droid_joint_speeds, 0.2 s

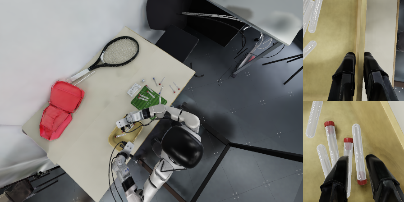R joints -89 -2 60 48 50 55 20, 331 111 27, 21 47 -85, 91 -42 -1, 23. L joints -3 82 -5 -15 -23 7 -61, 210 190 50, 12 -54 -83, -99 -8 -9, 5. Camera 162 23 880, 15 -19 -97, -79 -61 0

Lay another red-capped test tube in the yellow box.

[0.00, -0.01, 0.00, -0.01, 0.00, 0.00, 0.00, 0.72, 0.00, 0.00, 0.00, 0.00, 0.00, 0.00, 0.00, 1.00]
